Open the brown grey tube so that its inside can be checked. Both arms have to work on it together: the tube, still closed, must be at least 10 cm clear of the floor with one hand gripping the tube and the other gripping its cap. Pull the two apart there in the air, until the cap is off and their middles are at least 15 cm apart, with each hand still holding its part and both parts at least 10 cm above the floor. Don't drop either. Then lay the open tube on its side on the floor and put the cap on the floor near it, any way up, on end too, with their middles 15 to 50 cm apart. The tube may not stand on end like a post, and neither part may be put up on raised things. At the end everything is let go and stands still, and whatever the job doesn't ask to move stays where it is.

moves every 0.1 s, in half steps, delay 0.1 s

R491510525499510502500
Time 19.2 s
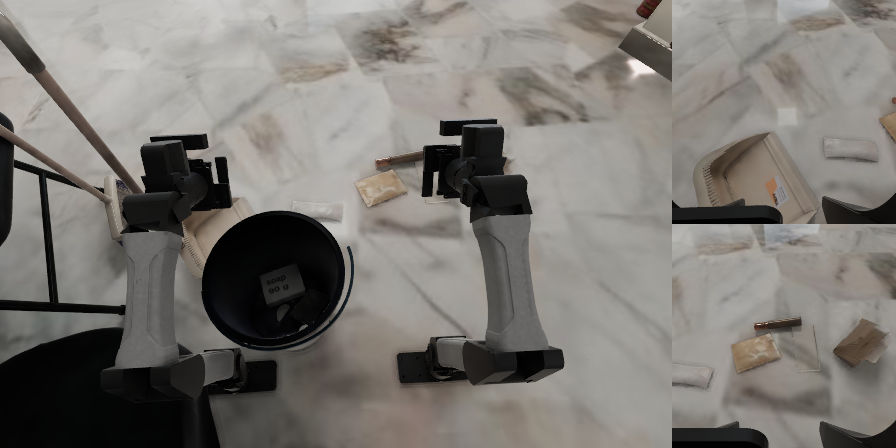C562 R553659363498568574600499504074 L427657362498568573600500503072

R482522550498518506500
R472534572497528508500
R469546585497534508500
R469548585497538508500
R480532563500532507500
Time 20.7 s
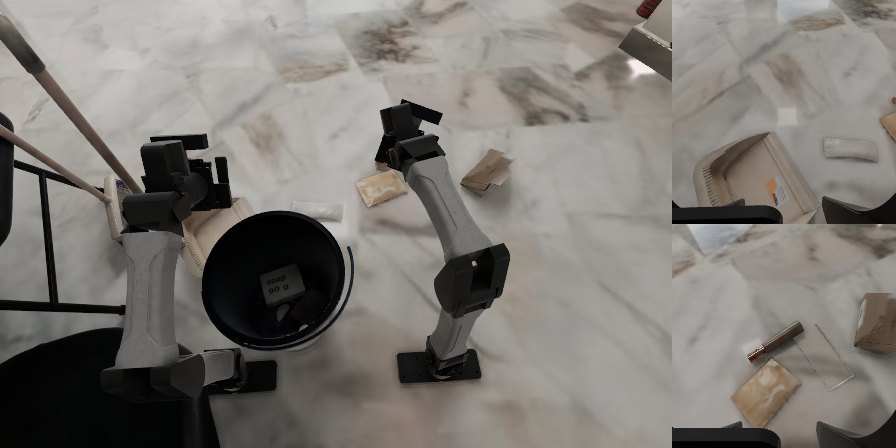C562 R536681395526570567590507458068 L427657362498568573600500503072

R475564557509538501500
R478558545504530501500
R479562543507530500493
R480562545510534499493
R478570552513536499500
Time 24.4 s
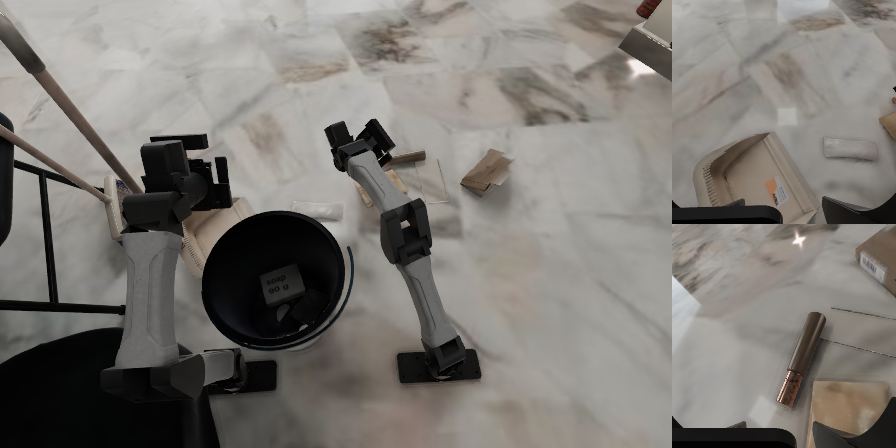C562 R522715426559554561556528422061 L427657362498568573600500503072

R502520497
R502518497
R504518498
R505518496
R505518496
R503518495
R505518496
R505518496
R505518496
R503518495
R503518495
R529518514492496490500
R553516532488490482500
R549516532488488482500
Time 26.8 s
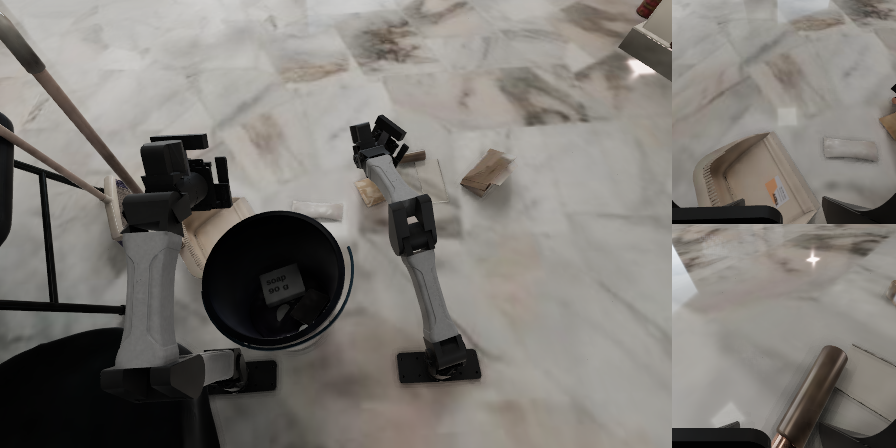C562 R539728440560547565571507430073 L427657362498568573600500503072

R502574501491496499500
R502568497489496498500
R503556495489496498500
R503542495491496499500
R503536495493496500500
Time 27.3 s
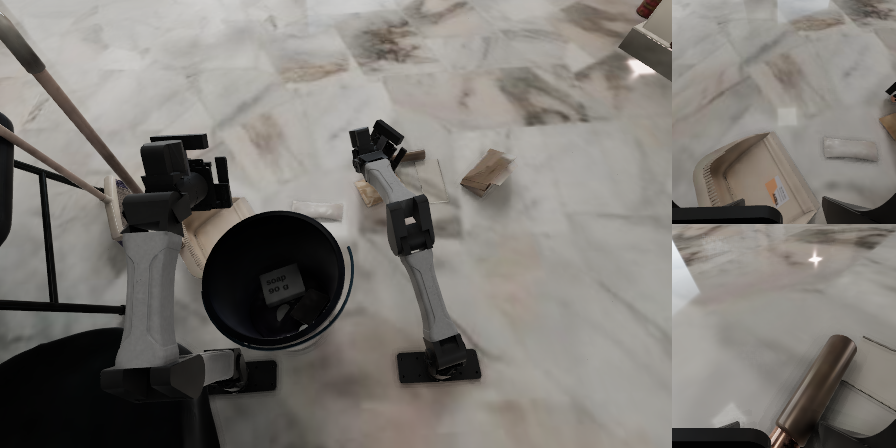C562 R538733441560547565571506430073 L427657362498568573600500503072

R504536493491496499460
R504538493491496499460
R504536493491496499460
R504536491490496501462
R505536492489498498473
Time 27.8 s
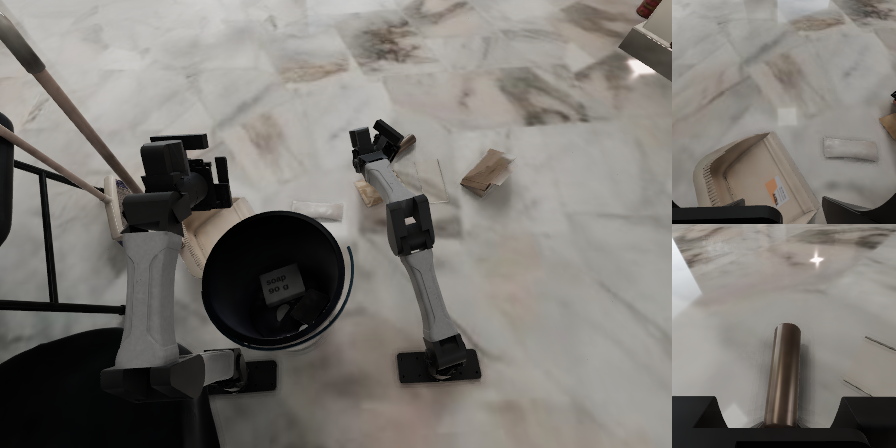C562 R538733442559546566571507430028 L427657362498568573600500503072

R505536489489498498474
R505536489489498498474
R507536490489498498490
R506506487489498498490 L507490500503510502500
R507476486489498498490 L516480501506520506500
R508462484489498498490 L519474500507524507500
R502436475487488498490 L523468498509530508500
R492410471486480500490 L528470497508534510500
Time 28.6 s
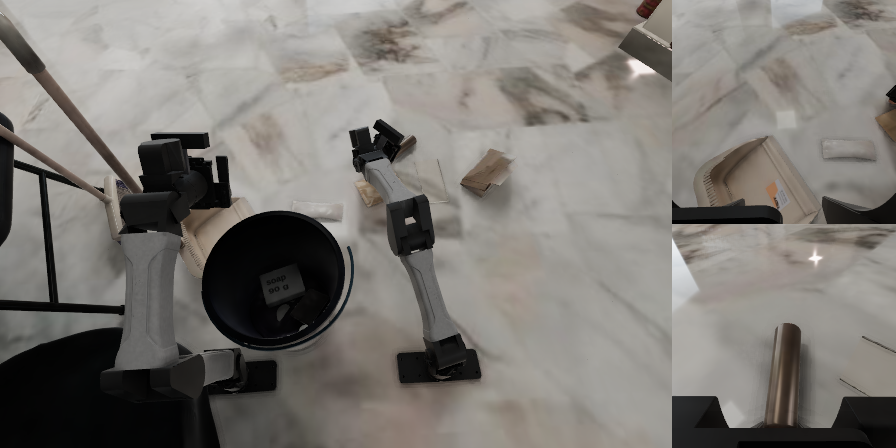C562 R538733440560548564572504430027 L428655362501566575600502497072

R489388466486472500490 L530472494507538512500
R484376466487466501490 L536472492507542514500
R480382461486458500490 L538474489506544516500
R484414463484462499490 L535484487503540514500
R484428459482458498490 L536486485503542514500
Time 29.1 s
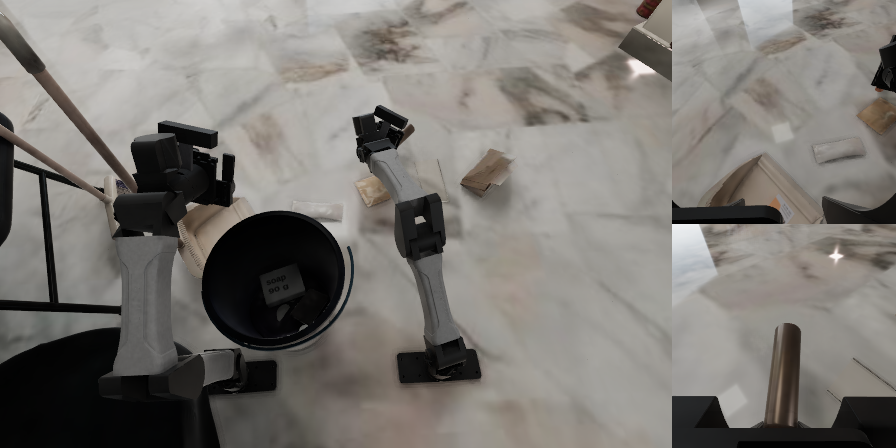C562 R536714435548552570582502443027 L433647363513560579597510477072

R486436452481454497490 L538490486503544517500
R490452453482460495490 L535494487503538514500
R488436452484456495490 L536494488502542516500
R487424451487454494490 L538492486503544517500
R490434453489460495490 L534494489503538514500
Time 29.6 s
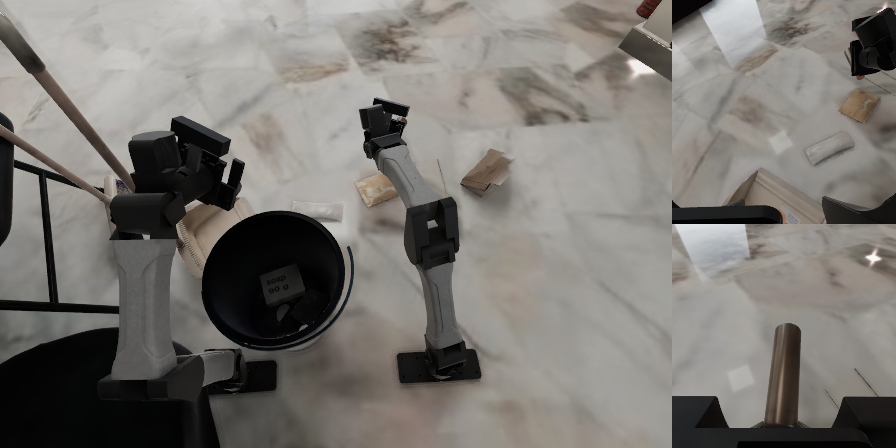C562 R533702428530558576594496466027 L439642362527556578586522455072

R491430449492456495490 L537500491503540514495
R491430441492452495490 L540506490502544516495
R493450448490460493490 L534508491500538514500
R493442445493456493490 L539504492502540516500
R490438439493452493490 L540506490503544517500
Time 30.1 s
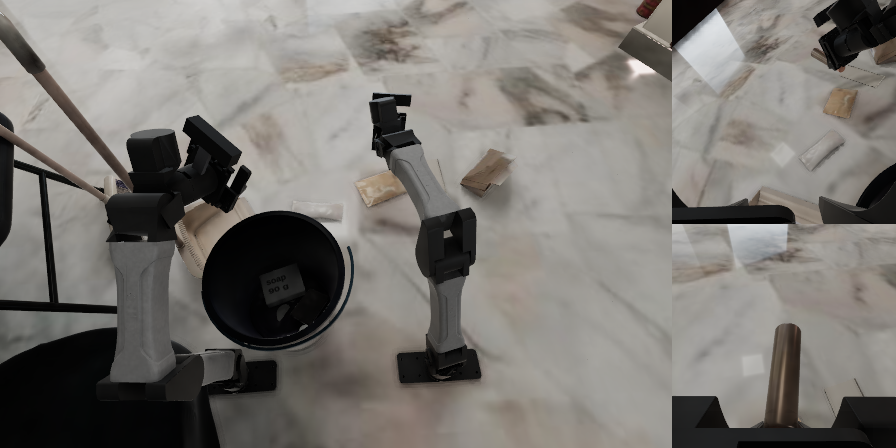C562 R531691421514560579599495486027 L445639360538554575574531440066

R492456442493458493490 L534508491501536513500
R493448438494456491490 L537510491503540514500
R490444431495452492490 L542510491505544515500
R493460438494460491490 L536510492501538513500
R493456431495456492490 L539510492503540514500
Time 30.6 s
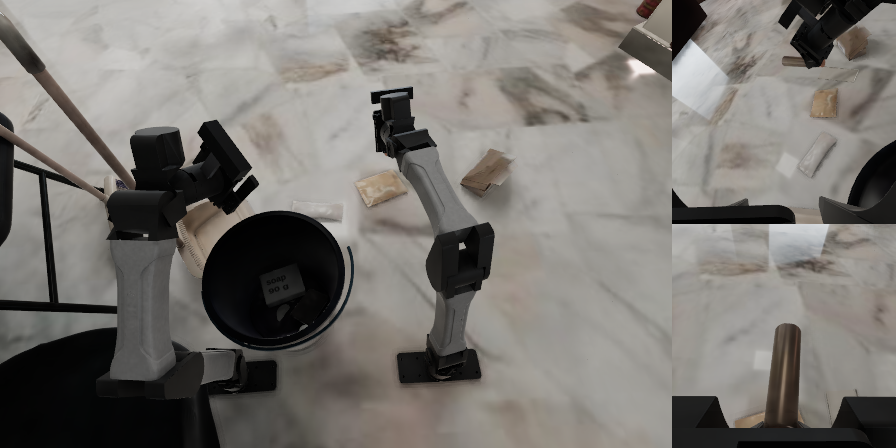C562 R529679411495560580599491513027 L452636359551553568554542427066

R491454425498452492490 L543510490506544513500
R493468434495458492490 L536512488504538512500
R492462428498456492490 L539512487505540510500
R488458423500452493490 L543512490507544512500
R490472431499458494490 L537512491503538509500
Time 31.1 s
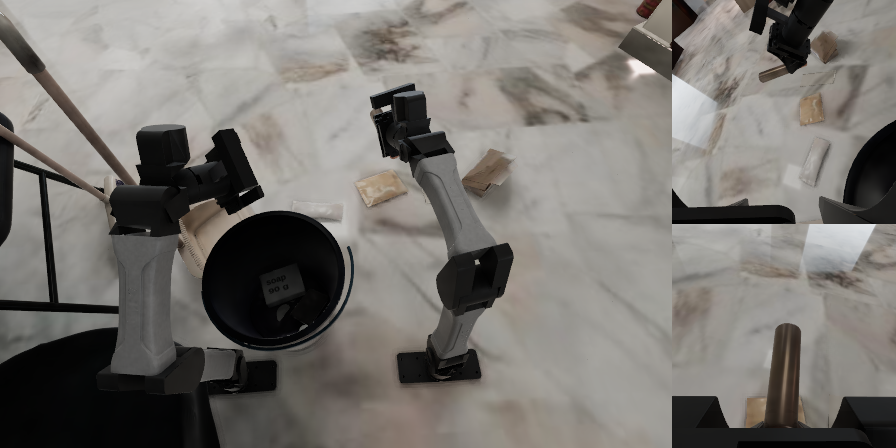C562 R528670402479560577593487535027 L458635357561552560534551421066

R490466424502456494490 L541512488505540510500
R487464417503452492490 L545512486508544510500
R488478427500458493490 L540512486505538508500
R485472421503456495490 L543512485507540507500
R485472416506452494490 L543510485510544507500
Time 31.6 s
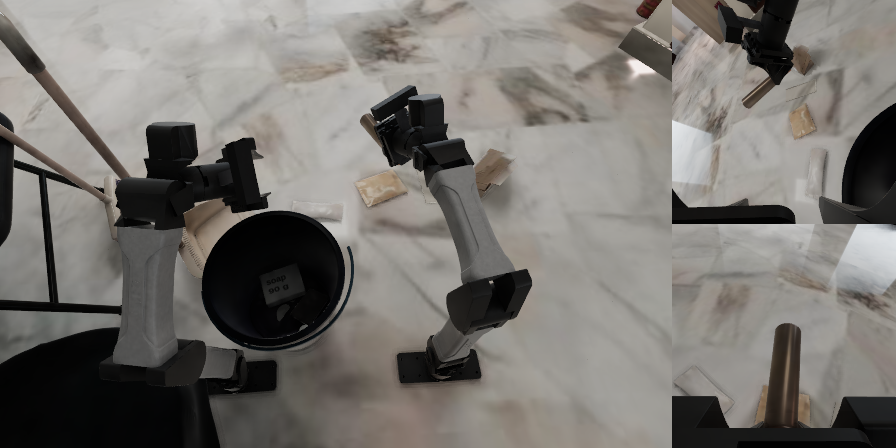C562 R526662391463557573582483555027 L465634356570551550513559420066

R488482423503460495490 L539510485507538504500
R486478422505460496490 L540508486508538503500
R485480428505460496490 L539506485508536503500
R485486428505462496490 L539506485509534501500
R489492440502468497490 L530506486506528502500
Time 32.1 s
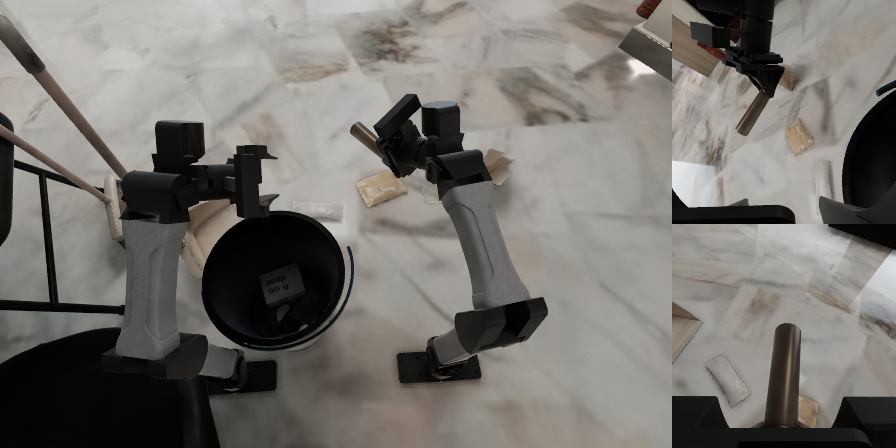C562 R525657380450554567569478569027 L471633354578549540497566425066

R490496446501472498490 L528508487504524501500
R491498451501476498490 L524510489502522501500
R493498455503478499490 L523510491500520500500
R494498458502480501490 L520510491500518500500
R495496461502482501490 L520510491498516499500
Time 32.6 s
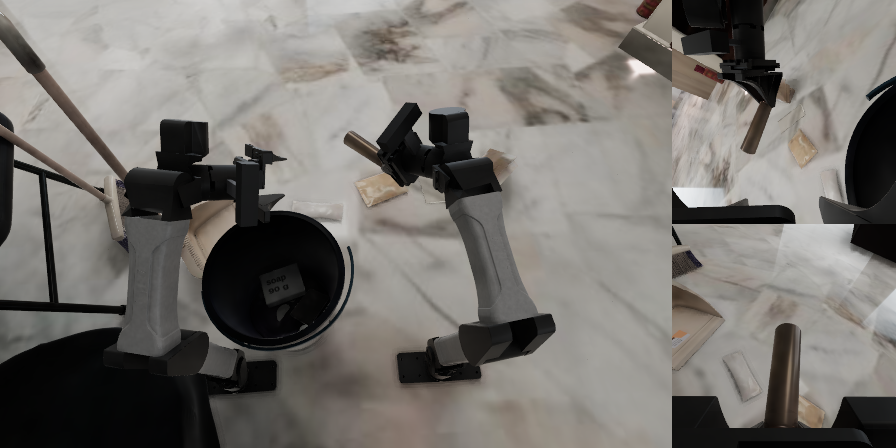C562 R523654373442553562559475577027 L474632352582547534488571430066

R494500470500486500490 L515510491497512498500
R494502470500486500490 L514510493497512498500
R495502468500486500490 L516510494497512501500
R494502465500486500490 L516510494497512501500
R496502469500488500490 L513512494496510499500
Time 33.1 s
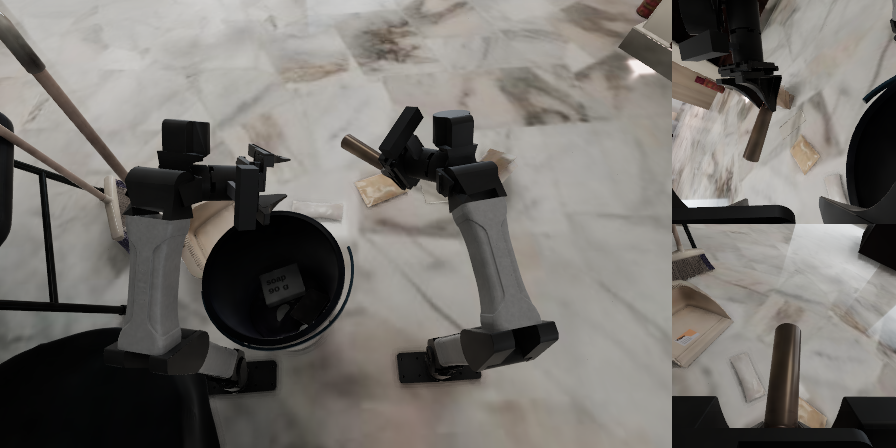C562 R523653370438551559554474580027 L476631351584546530484573434066

R498502475500492500490 L510514495494508498500
R499506480497494501490 L508514495493506500500
R499508483497494501490 L507516497493504500500
R499508483497494501490 L507516497493504500500
R499508483497494501490 L507516497493504500500
